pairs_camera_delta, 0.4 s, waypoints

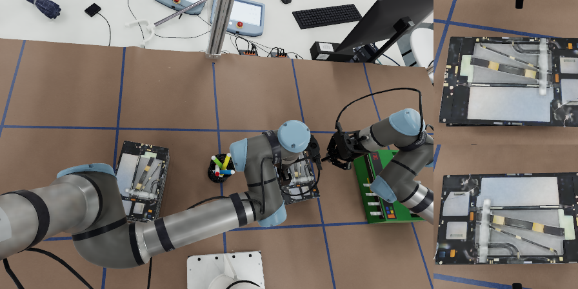R 399 55 966, -41 39 83, -20 -92 33, 0. L 211 77 915, 9 33 94, 19 92 -34, 88. Camera 980, 17 -37 -92

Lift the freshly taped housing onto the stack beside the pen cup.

R: position x=-6 y=+9 z=+24 rotation rx=-0.3 ry=+0.0 rz=+0.0 | L: position x=-7 y=+13 z=+33 rotation rx=-0.1 ry=-0.1 rz=+0.0
